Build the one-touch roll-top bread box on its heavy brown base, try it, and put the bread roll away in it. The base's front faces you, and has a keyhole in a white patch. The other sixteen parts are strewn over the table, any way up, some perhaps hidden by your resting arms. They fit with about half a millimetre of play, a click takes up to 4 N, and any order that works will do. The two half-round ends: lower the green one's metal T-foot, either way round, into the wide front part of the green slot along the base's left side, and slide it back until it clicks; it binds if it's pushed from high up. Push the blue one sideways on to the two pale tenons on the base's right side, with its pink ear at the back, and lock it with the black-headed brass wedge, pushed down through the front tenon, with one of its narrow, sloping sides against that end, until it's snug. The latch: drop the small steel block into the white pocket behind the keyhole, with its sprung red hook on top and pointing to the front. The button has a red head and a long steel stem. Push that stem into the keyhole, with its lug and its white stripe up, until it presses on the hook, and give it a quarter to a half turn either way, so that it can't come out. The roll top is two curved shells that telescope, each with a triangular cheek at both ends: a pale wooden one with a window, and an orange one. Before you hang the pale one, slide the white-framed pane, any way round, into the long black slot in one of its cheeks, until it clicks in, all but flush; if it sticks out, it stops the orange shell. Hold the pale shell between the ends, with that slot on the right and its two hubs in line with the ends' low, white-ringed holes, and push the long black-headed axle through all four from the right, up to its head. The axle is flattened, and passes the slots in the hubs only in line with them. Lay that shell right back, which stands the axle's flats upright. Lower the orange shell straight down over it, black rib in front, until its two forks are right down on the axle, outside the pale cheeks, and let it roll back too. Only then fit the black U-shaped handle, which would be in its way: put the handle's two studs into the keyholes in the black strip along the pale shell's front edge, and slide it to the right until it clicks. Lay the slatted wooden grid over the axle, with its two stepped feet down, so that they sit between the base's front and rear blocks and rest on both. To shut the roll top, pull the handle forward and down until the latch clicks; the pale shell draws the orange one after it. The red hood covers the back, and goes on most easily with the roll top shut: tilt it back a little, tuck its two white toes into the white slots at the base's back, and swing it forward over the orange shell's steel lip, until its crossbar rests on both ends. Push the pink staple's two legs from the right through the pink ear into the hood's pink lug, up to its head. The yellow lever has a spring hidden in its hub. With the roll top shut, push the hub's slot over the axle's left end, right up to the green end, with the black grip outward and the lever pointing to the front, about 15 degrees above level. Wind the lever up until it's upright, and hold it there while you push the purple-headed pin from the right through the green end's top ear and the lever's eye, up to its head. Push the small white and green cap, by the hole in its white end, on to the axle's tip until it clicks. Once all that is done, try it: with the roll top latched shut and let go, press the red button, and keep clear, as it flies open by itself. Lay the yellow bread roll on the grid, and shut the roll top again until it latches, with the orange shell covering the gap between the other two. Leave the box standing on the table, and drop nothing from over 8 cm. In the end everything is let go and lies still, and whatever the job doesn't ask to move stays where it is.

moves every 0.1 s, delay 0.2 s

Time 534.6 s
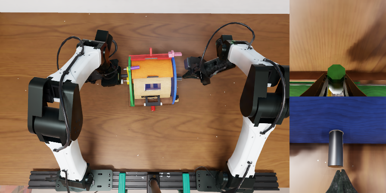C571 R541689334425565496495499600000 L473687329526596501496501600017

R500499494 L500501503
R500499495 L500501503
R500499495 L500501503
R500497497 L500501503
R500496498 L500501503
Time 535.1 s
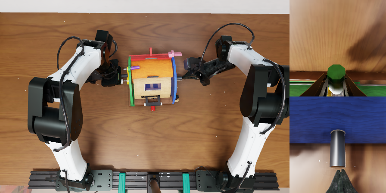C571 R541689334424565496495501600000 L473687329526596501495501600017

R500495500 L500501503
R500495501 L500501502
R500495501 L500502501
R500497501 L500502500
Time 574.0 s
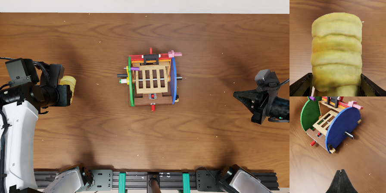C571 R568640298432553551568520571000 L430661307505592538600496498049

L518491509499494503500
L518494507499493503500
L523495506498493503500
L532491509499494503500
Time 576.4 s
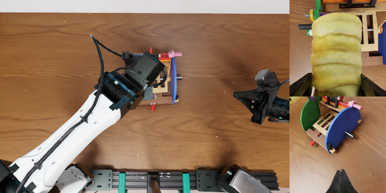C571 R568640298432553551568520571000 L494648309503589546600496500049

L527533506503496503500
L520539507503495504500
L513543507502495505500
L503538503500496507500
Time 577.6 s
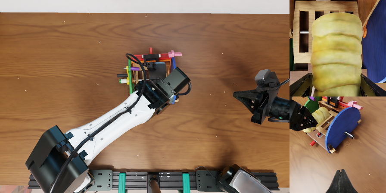C571 R568640298432553551568520571000 L511666314504586550600494502049

L488522507500497506500
L486523507499497507500
L486524507499498507500
L487522505499498507500
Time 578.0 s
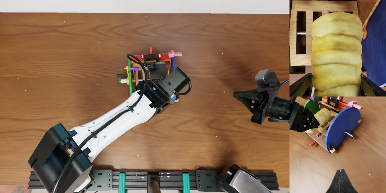C571 R568640298432553551568520571000 L512668315504586551600494503049

L487519503499499507500
L487518501499499507500
L488518501499499507500
L488518501499499507500
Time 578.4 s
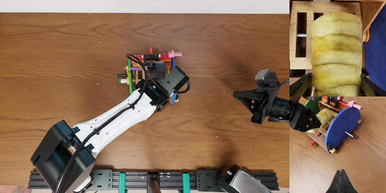C571 R568640298432553551568520571000 L511669316503586551600494503049

L488518501499499507500
L489515501499499506500
L492507501500499504500
L496501501
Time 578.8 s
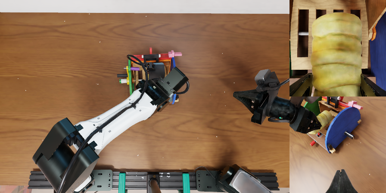C571 R568640298432553551568520571000 L510673316500587550600498504049

hold
hold
hold
hold
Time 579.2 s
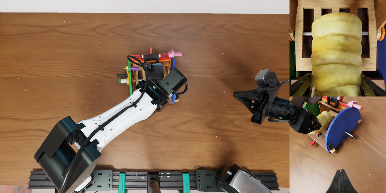C571 R568640298432553551568520571000 L508674316498587550600500504049

hold
L500501508
L500502517
L500506523
L503506524
L508500518501501497500
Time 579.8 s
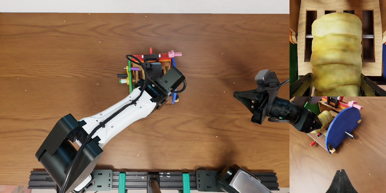C571 R568640298432553551568520571000 L506676319496587549600502505049

L509499515501502497500
L510499514501502496500
L510498513501502496500
L509499511500501497500
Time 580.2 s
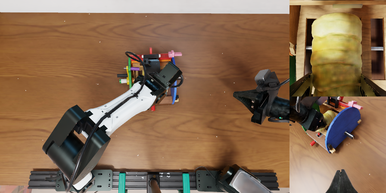C571 R568640298432553551568520571000 L505679323494587550600503506049

L510498510500502496500
L510498510500501496500
L509499510501501496500
L510500509501501496500
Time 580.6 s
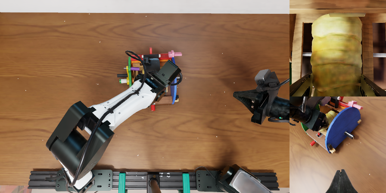C571 R568640298432553551568520571000 L505681326494587549600503506049

L509500508500501497500
L507499505500501497500
L508497505500501497500
L507497505500501497500
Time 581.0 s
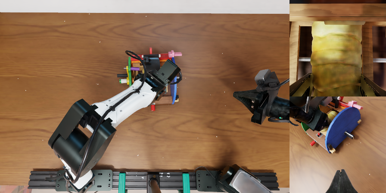C571 R568640298432553551568520571000 L506682327495586550600502506049

L507497504499501497500
L507497504499501497500
L507497503
L505498501
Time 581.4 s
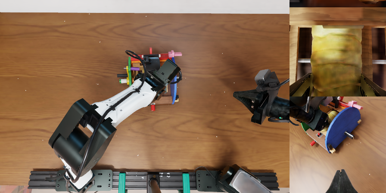C571 R568640298432553551568520571000 L506682328496586550600502506049

L503498500
L502499500
hold
hold
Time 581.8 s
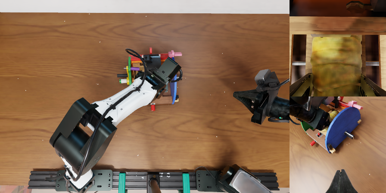C571 R568640298432553551568520571000 L507682328498587550600499505049

L499499500501500501523
L500499500501500501523
L499500500501500501512
hold
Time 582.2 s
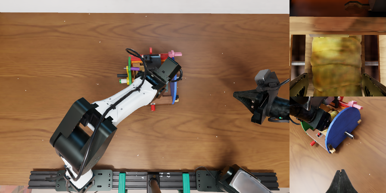C571 R568640298432553551568520571000 L508682328498587549600499505059

hold
hold
hold
hold
hold
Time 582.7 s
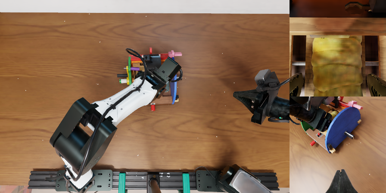C571 R568640298432553551568520571000 L507682328498587550600500505071

hold
hold
hold
hold
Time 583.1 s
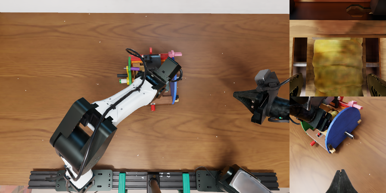C571 R568640298432553551568520571000 L507682329497586550600500505071

L500495495
L501490491
L501480488
L503468486
L504447487502500496521
L505429490504500494521
L506420502505499493510
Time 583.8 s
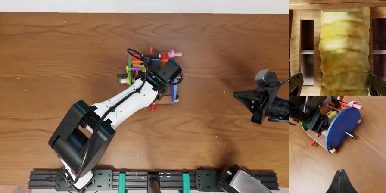C571 R568640298432553551568520571000 L505681325494588546600505504071

L506419510504498493500
L506438524501498494500
L506456531499499494500
L503476534497500496500
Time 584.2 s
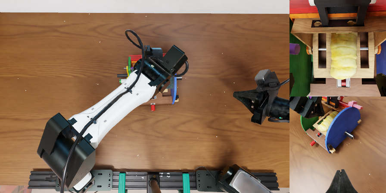C571 R568640298432553551568520571000 L505661323494588546600505504091

L502495521495501498500
L504501517495502498500
L503502515496502497500
L502503517496501497500
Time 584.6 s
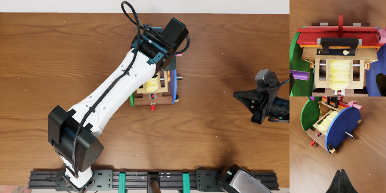C571 R568640298432553551568520571000 L506650333495589546600502506091

L500504515496501498500
L502502511497501498500
L502503506498501498500
L502504504498501498500
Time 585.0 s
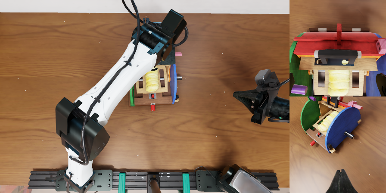C571 R568640298432553551568520571000 L506651339496590544600502506091

L501506505498501497500
L501509506
L501511506
L500511502
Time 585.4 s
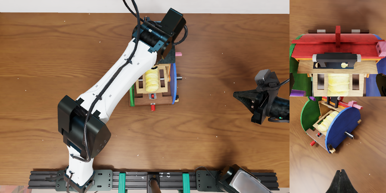C571 R568640298432553551568520571000 L507651340497590544600501505091

L500511500497500500500
L499510499497500500500
L499510499497500500500
L499509499497500500500
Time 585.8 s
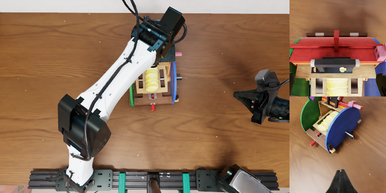C571 R568640298432553551568520571000 L507652341498589545600500504091

L499510498497500500500
L499509499497500499500
L500505499
hold
hold
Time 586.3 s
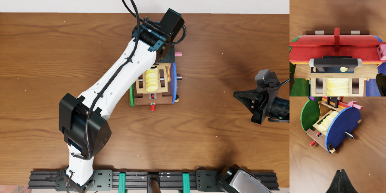C571 R568640298432553551568520571000 L507654341498590543600501504091

hold
hold
hold
L500505503
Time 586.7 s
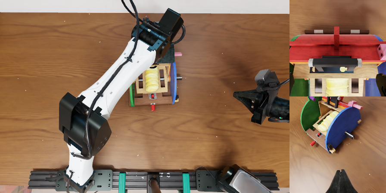C571 R568640298432553551568520571000 L507654341499591542600500504091

L499510505
L499513505
L498514504
L499511504
L499509504
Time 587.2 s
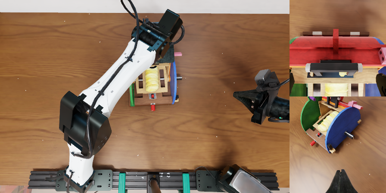C571 R568640298432553551568520571000 L507657342499590543600499505091

L499509504
L499510503
L499510503
L499507502
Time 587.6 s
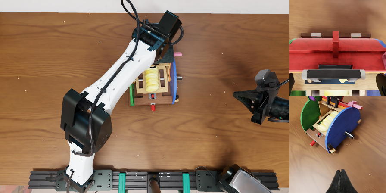C571 R568640298432553551568520571000 L507659344499590543600499505091

L499504501
L499502500
hold
L499501500500500501474
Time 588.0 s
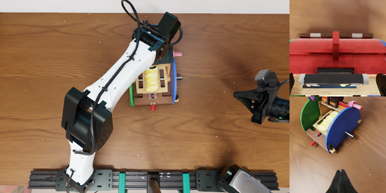C571 R568640298432553551568520571000 L507661344499591542600499505091

L500501501500500501474
L500501501500500501487
L500500500500500500495
L500500500500500500495
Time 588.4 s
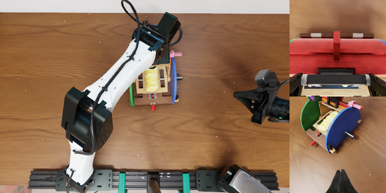C571 R568640298432553551568520571000 L506661344498591542600499505070

L500501500
L503497488500501500506
L506494476
L506493465
L505492456
L506497452
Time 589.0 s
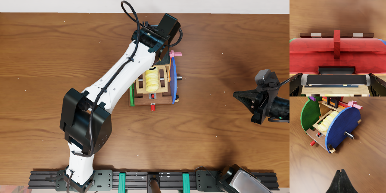C571 R568640298432553551568520571000 L506661343499590543600499505070

L505502453
L505508454
L505512455
L505517457
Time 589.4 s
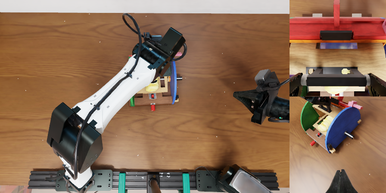C571 R568640298432553551568520571000 L507659330498590544600500504070

L504521459497500500500
L503526462
L503529465
L503532470
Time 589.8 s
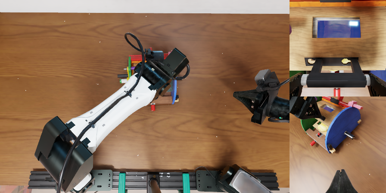C571 R568640298432553551568520571000 L508661319498590544600500504070

L502534474
L502523485
L502517491
L502514494
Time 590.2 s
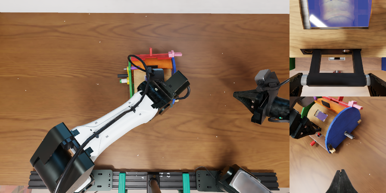C571 R568640298432553551568520571000 L508672307498591540600500504070

L501511496
L501508498
L501507499
L501505500
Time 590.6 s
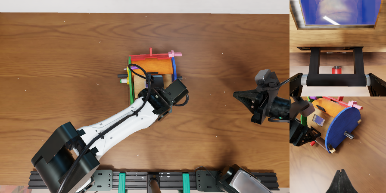C571 R568640298432553551568520571000 L508678305498592540600500504070

L501505500
L501505500503499500500
L501506500503499500500
L501506500
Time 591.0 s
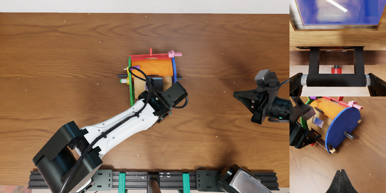C571 R568640298432553551568520571000 L508681304499592540600500504070

L501505500503499500500
L500505500
L500505500
L500505500
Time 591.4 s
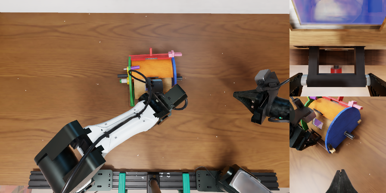C571 R568640298432553551568520571000 L508683303498592540600500505070

L500505500
L500505500
L500505500
L500505500
L500505500
L501505500
L501505500
L500505499
L500505500
L500505500
L501505499
L501505499
R500500500500500500540 L501503499
R499500500500500500540 L500502500
R500500500500500500540 L500502500501500500523
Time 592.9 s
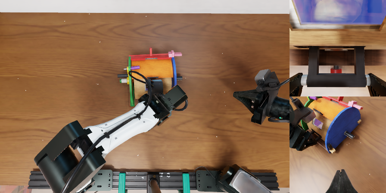C571 R568640298432553551568520571000 L508683303498591541600500505070

R499500500499500501540 L501502500501500500523
R499500500500500500540 L500501498501500501512
R500500500500500500523
R499500500500500500508 L499498499
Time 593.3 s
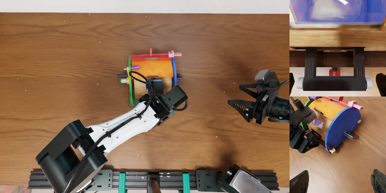C571 R568640298432553551568520571068 L509684304498591541600500505091

L499498499
L500498500
L501497500
L501497500
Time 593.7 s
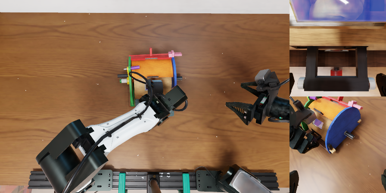C571 R568640298432553551568520571091 L508684304498591541600500505091

L502492497
L502486494500501499500
L502476489
L504465488501500497500
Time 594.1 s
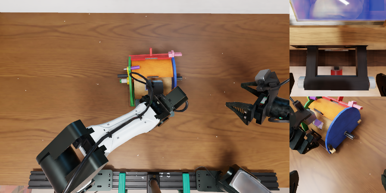C571 R568639298432553551568520570091 L508684303497591541600502504091

L508456486503499495500
L510455487504499494500
L510458488504498494500
L509464490503498494500
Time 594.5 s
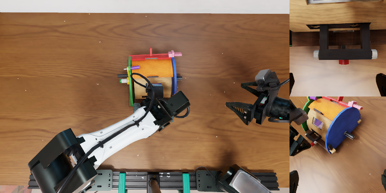C571 R568639298432553551568520570091 L507678296494592539600505502091

L508469492503498494500
L507473494503498495500
L507475495503498495500
L507477497503498495500
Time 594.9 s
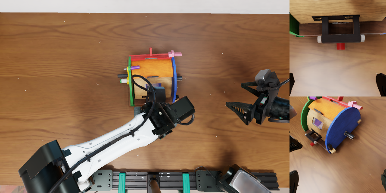C571 R568639298432553551568520570091 L508671292495592540600504502091

L507478498503498495500
L506478498502498495500
L506478498502498495500
L506478498502499495500
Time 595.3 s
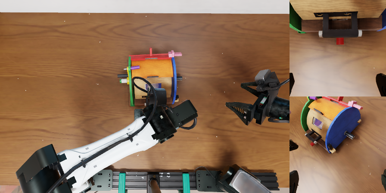C571 R568640298432553551568520570091 L508668289495591540600504503091

L506480499503499495500
L506482501503499495500
L505484502502499496500
L505485503502499496500
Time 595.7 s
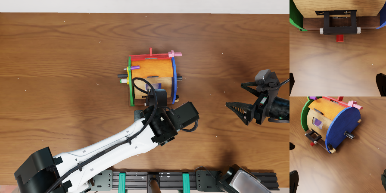C571 R568640298432553551568520570091 L508666288496591541600503503091

L505485503502499496500
L505486503502499496500
L504489502502499496500
L502493501
